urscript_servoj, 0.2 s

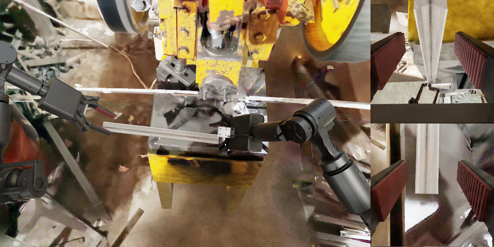R joints -78 83 85 -114 32 79 -52, 468 -71 41, 37 45 -81, 92 -3 40, 55. L joints 42 95 -131 -69 -32 110 -94, 493 262 29, -3 -71 -70, 100 -6 1, 54. Camera -16 -18 935, 50 4 -86, 7 -100 0
servoj([-1.3611, 1.4422, 1.4806, -1.9841, 0.5518, 1.3874, -0.9130]) # right
rq_move(92) # right
servoj([0.7394, 1.6634, -2.2904, -1.2003, -0.5569, 1.9129, -1.6366]) # left
rq_move(93) # left

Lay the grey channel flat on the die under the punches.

servoj([-1.3596, 1.4446, 1.4749, -1.9776, 0.5452, 1.3808, -0.9137]) # right
rq_move(85) # right
servoj([0.7446, 1.6575, -2.2743, -1.1862, -0.5721, 1.9007, -1.6439]) # left
rq_move(87) # left
